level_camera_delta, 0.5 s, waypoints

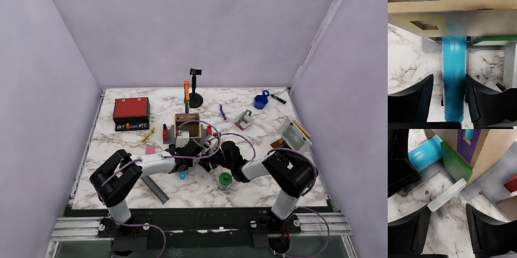R 63 923 458, -73 44 52, 59 0 81, 59. L -46 922 446, -6 75 66, 100 4 5, 51. Camera 954, 1 83 56, 100 -2 0

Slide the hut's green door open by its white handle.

R500500500500500500499 L500421500506521495496
